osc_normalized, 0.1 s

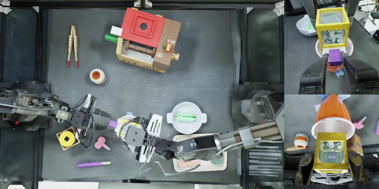R -82 39 161, 21 68 -71, -96 30 1, 52. L -63 102 146, -26 -89 -37, -96 29 0, 19. Camera -8 -1 910, 6 0 -100, 1 -100 0

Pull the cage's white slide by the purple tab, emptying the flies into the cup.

[0.000, 0.000, 0.000, 0.000, 0.000, 0.000, -0.25, 0.000, 0.000, 0.000, 0.000, 0.000, 0.000, 0.77]
